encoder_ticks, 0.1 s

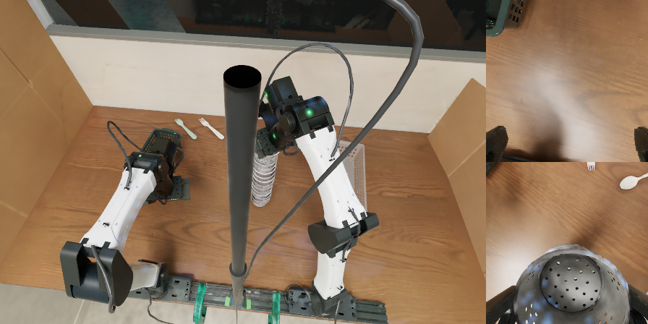R joints 31 111 141 -94 -3 -1, 345 -46 348, 37 24 -90, 51 -86 -2, 74. L joints -5 75 66 -72 -3 -17, 239 244 177, 15 5 -99, 23 -97 -1, 92. Camera -112 -8 930, 56 4 -83, 9 -100 2
2402,3314,3658,976,2017,2039,74,1995,2896,2797,1225,2015,1860,92

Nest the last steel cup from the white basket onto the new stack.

2400,3317,3658,972,2008,2036,70,1995,2896,2797,1225,2015,1860,92
